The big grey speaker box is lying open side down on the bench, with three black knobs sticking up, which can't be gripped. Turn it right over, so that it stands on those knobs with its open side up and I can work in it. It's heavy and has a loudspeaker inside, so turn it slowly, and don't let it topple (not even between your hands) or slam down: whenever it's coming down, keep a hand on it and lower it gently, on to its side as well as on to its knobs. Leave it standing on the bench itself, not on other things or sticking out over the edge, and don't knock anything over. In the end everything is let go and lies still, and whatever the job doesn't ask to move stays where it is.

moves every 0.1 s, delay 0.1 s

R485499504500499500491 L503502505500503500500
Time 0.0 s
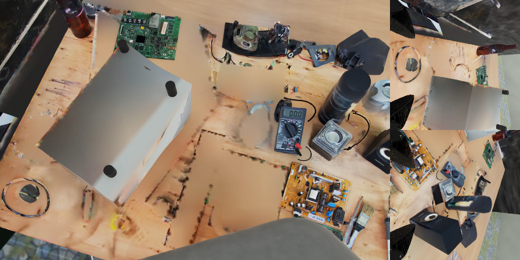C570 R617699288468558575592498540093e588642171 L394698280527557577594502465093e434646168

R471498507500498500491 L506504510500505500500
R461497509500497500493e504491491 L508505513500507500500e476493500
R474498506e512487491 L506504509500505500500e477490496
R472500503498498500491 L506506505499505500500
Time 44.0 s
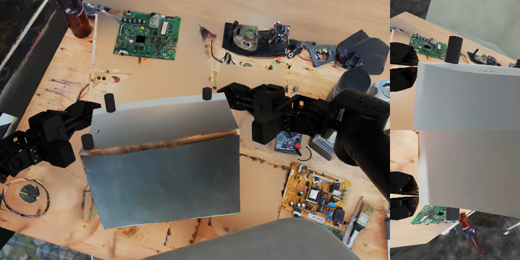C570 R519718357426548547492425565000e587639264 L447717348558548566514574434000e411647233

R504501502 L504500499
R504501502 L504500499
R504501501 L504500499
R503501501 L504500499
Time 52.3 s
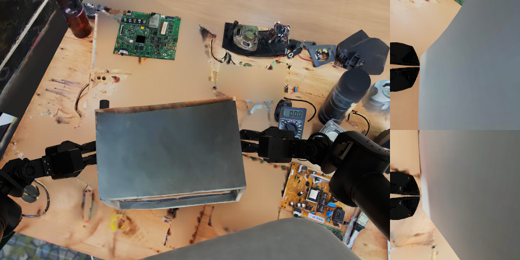C570 R530745336434567535510461592000e590646253 L450744330560567543522538410000e419649238

R498497500 L496498502
R499497500501500500500 L496499502
R500497501 L495499501
R504495501500501499500 L489497501500498502500
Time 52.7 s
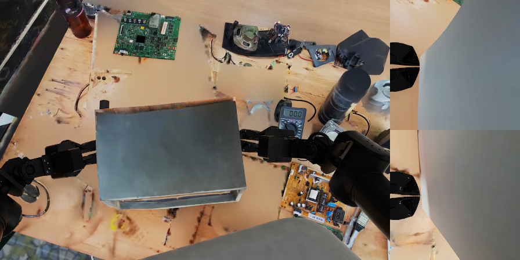C570 R530745336435567536510461591000e592646251 L450744330560567543522538410000e418650235

R509493502500502498500 L485494500500497503500
R512482498502507503500 L484483495502491498500
R512473493502512508500 L486474489504486493500
R512472485502514511500 L487473482505484491500
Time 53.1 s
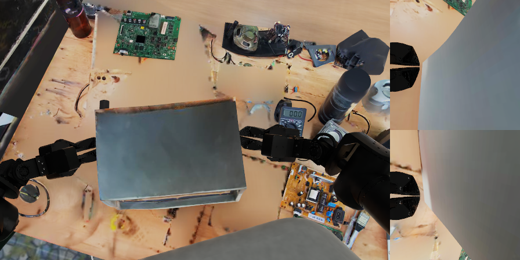C570 R534738336436564543520460589000e600645244 L446737329558564551532539414000e415651225

R510472483503514511500 L487473480505484491500
R512476479502514510500 L488476478505484492500
R512476478502514511500 L488477476505483492500
R512478477502514511500e517497459 L490478474505483491500
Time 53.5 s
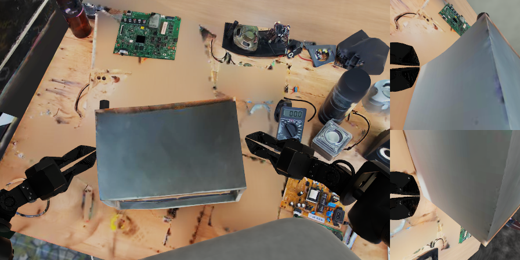C570 R538727329438551559544460580000e610644229 L444726321553552567555539426000e414651203

R512479475502514511500e513496459 L490480472505484491500
R512480474502514511500 L491482471504484491500
R512482473501514510500 L492483471504484491500
R510483472501514510500 L494484470505484491500
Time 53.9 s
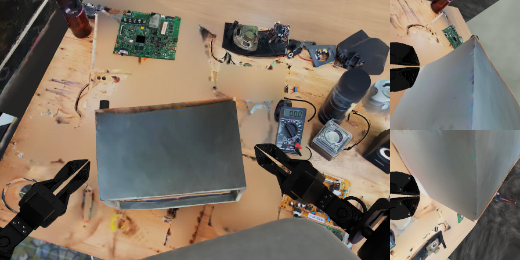C570 R542718320445540573565465568000e615642214 L442717311543540581575534443000e420649185

R508483470502514511500 L496485469505484491500
R506485469502514511514 L498487468504484491514
R505487469502514510514 L499487468504483491514
R502487469502514511526 L502489468504483491527
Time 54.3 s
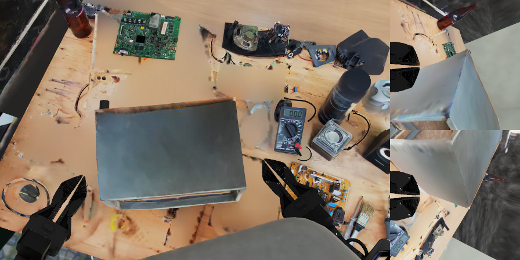C570 R544711309456528585582473551008e615640201 L443710300529528591589526463009e429645171

R500488468502514511519e485503463 L505490468504484491519e515484474
R496491468501514511526e479505463 L510492469504484491526e510484479
R493491469501514511519 L518495470503486491519
R495495481501508506512 L512500481501492494513
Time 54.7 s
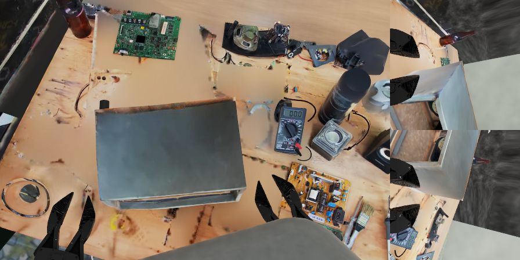C570 R542706299468520593592484535032e609641191 L445705290513519597597517484033e435641162

R491499484500507505519 L511501487501492495519e503497496
R490498487501509506516 L511499489503490495515e501499498
R485498484501508507512 L520502487502492494512
R492500490500505504505 L510504491500496497505
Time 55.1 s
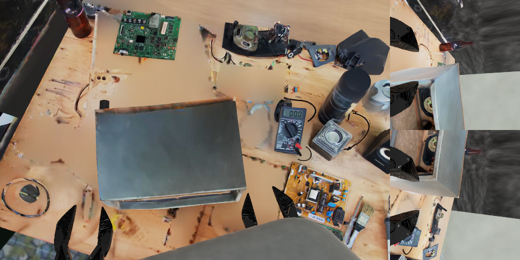C570 R538704293478515596597491523052e601644184 L451703285502514599600508497052e439639160

R493501494500504503500 L507504495500496498500e493501502
R492500496501505503500 L506503497501495498500e489503505
R490501495501504503500 L511503498501496498500
R493500497501503503500 L507503499500496499500
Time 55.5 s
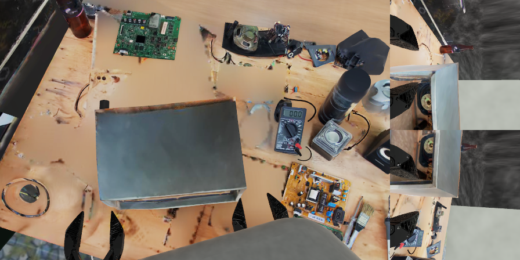C570 R534704291485513598599496516055e595646182 L455703282496512599600503504055e439640161

R495501498500503502500 L504503499500497499500e490503506
R495500498500503502500 L503503499500497499500e483504508
R495500497 L505503499500499499500
R495501497500502501500 L505503499500498499500
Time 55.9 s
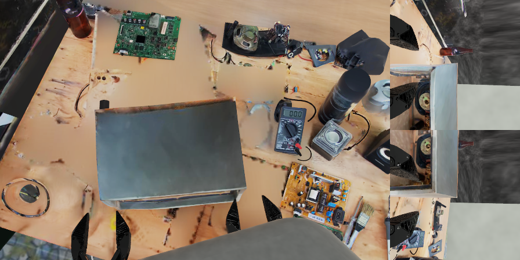C570 R532704290488512598599499513055e591648181 L458703282492512599600501508055e438642162

R495500498501503502500e489503496 L502503499500497499500
R496500499 L501503499e486504508
L498503499e483503507
R502501500 L499502501
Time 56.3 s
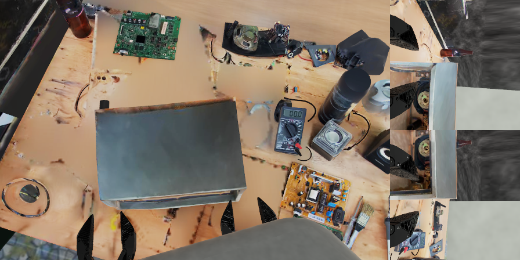C570 R530704289490511599599501510055e588649181 L459703282490511599599499510055e437643164

R502500500 L498502500
R502500501 L497502500
L497503500
L497503500
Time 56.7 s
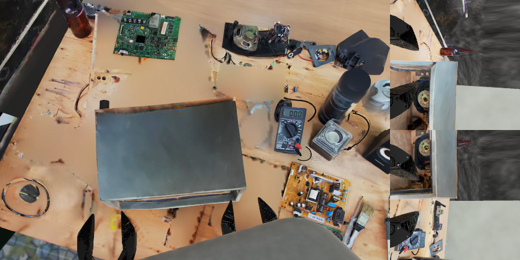C570 R530704289490511599599500510055e588649181 L459703282490512599600499510055e435643164

L497502500
L498501500
hold
hold
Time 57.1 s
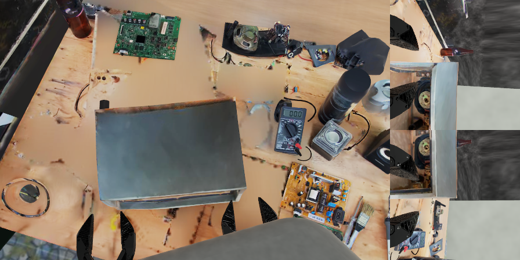C570 R530704289490511599599500510055e587649182 L459704282490512599599500510055e435644165

hold
R498501511 L498501513
R496503523 L496503525
R496503530 L495501533501501500500
R496503531500501500500 L495501533e488513522
R497503523 L496500524e487509519
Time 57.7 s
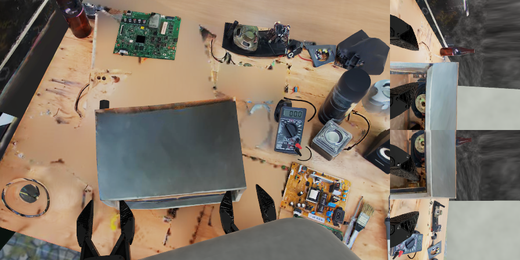C570 R529705299490511599600500510055e586652185 L457705293490512599599500510055e434647170

R497502516 L501499516
R498503508 L503501508
R499501505 L501501505
R499501502499500499460e505501506 L502501502500501500460
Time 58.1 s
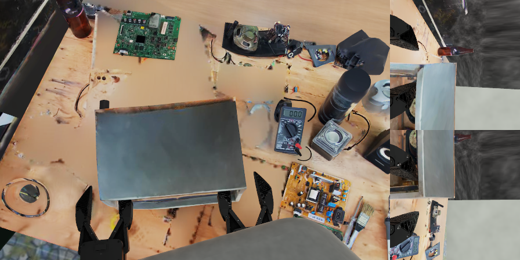C570 R529705304491510599600501509055e584653189 L456705297490512599600500510055e432649174

R500501501499500500460e505501506 L502500501500501500460e495500503
R497500500500499500460 L502500500500501500460
R497501499500500500470 L502500500500501500471
R498501499500500500483 L502500500500500500483
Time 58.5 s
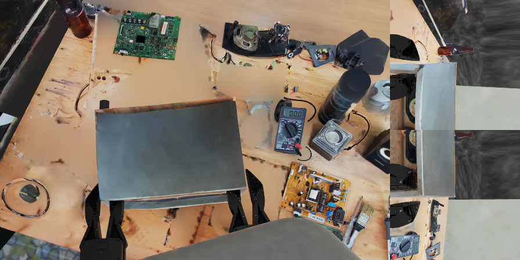C570 R529705304491511599600500509013e585653190 L456705298491512599600500509014e431649175

R500501499500500500492 L502500500500500500492
R500501499500500500492 L502500500500500500492
R500501499500500500492 L502500500500500500492
R500499501 L501498501
R500497502499500500492 L501496503499501499492
R499493504497500500492 L501492505498501499492
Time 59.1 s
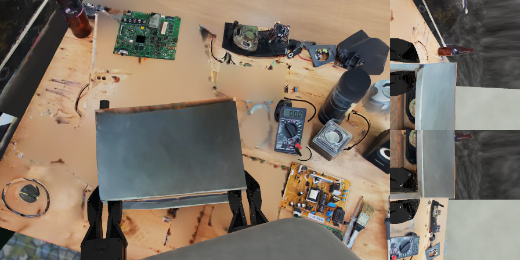C570 R529705305491511599600500509009e585653190 L456705298490512599600500510009e430649175

R499490506497500500492 L500489507497501500492
R499487507497500500492 L500486509497501500492
R498484508497500500492 L499483510497501499492
R498482509496501500492 L499481512497501499492
